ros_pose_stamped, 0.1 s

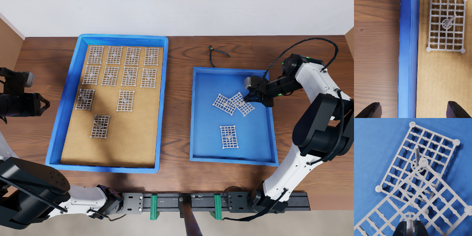R 384 -253 90, 2 62 -78, 99 -14 -8, 3. L 308 474 225, 43 -2 -90, -2 -100 2, 43. Camera 55 28 794, 34 0 -94, 0 -100 0
right_pose: {position: {x: 0.3844, y: -0.2525, z: 0.0900}, orientation: {x: -0.721, y: -0.611, z: -0.220, w: 0.243}}
right_gripper: {position: 0.0030}
left_pose: {position: {x: 0.3082, y: 0.4740, z: 0.2253}, orientation: {x: 0.975, y: -0.009, z: 0.220, w: 0.011}}
left_gripper: {position: 0.0432}

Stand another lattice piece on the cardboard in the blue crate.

right_pose: {position: {x: 0.3872, y: -0.2543, z: 0.1292}, orientation: {x: -0.720, y: -0.613, z: -0.225, w: 0.235}}
right_gripper: {position: 0.0000}
left_pose: {position: {x: 0.3083, y: 0.4737, z: 0.2253}, orientation: {x: 0.975, y: -0.009, z: 0.220, w: 0.011}}
left_gripper: {position: 0.0444}
